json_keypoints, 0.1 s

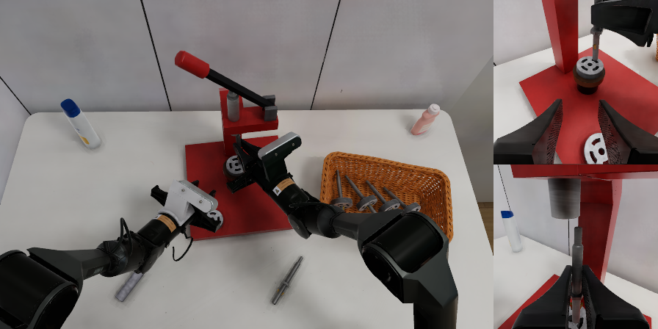R 452 7 171, 80 59 -11, 59 -80 -1, 10. L 371 92 118, 76 -47 -46, -52 -85 0, 38. Camera 6 5 927, 47 -1 -88, -2 -100 0
{"right": {"points": [356.3, -63.7, 183.9, 443.3, 19.4, 171.0, 461.2, -4.8, 170.7]}, "left": {"points": [280.2, 148.2, 173.6, 355.6, 67.6, 118.3, 386.2, 117.1, 118.4]}}

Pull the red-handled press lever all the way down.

{"right": {"points": [358.9, -56.3, 184.2, 449.0, 22.3, 170.1, 460.8, 6.2, 169.8]}, "left": {"points": [275.6, 151.8, 175.5, 351.6, 71.6, 120.3, 381.7, 121.1, 120.4]}}
